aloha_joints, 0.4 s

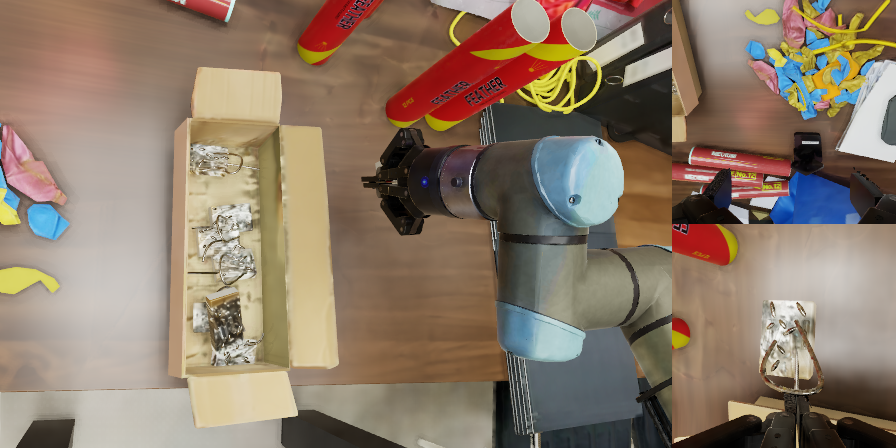R joints 96 -94 120 -129 -82 -91, 460 -88 196, 20 16 -97, -97 -12 -22, 4. L joints 73 -126 111 -103 -82 -16, 376 372 437, 48 2 -87, -3 100 0, 88. Camera 275 228 849, 18 -37 -91, 2 -93 38
[1.275, -2.205, 1.945, -1.802, -1.422, -0.272, 1.00, 1.670, -1.632, 2.092, -2.259, -1.432, -1.586, 0.04]

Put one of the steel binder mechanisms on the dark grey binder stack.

[1.275, -2.205, 1.945, -1.802, -1.422, -0.272, 1.00, 1.369, -1.670, 2.150, -2.229, -1.378, -1.850, 0.00]
